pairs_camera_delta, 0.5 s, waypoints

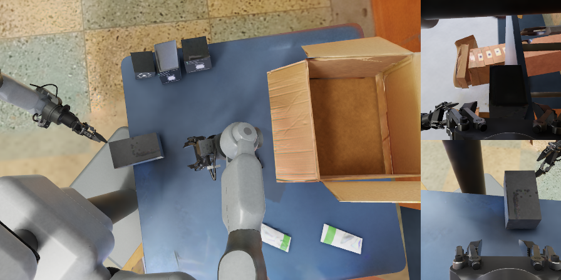R -75 53 1216, -49 18 85, -24 -97 7, 61. L -400 5 1395, 84 54 -3, 1 4 100, 89. Camera 1438, 1 -7 -100

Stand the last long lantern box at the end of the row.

R: position x=+0 y=+0 z=+0 rotation rx=+0.1 ry=-0.1 rz=+0.1 grip=-1 | L: position x=-2 y=+1 z=+10 rotation rx=-1.3 ry=+0.4 rz=-1.5 grip=+1
